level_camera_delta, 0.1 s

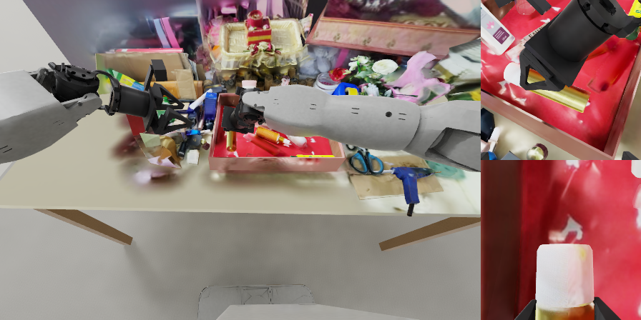R -31 483 476, -28 82 49, 95 31 2, 32. L -150 339 379, 74 59 32, 40 -1 -92, 74. Base. Head 0 55. Camera 536, -1 82 57, 100 1 0

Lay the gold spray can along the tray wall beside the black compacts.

R500501504500501500480 L500500500500500500502
